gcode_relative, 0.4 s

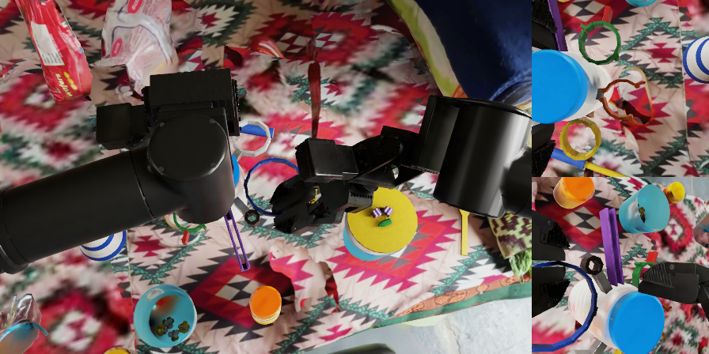R 360 -65 128, 4 65 -76, 100 -5 0, 7. L 439 22 156, 0 -1 -100, 99 -15 0, 77. Camera 158 6 865, 34 -8 -94, -23 -97 0

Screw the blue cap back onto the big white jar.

T1 G91 G1 X0.5 Y-1.0 Z-0.4 A-0.1 B0.1 C0.0 S0.0
T2 G91 G1 X-0.2 Y0.2 Z0.3 A-0.2 B-0.2 C-21.5 S36.2
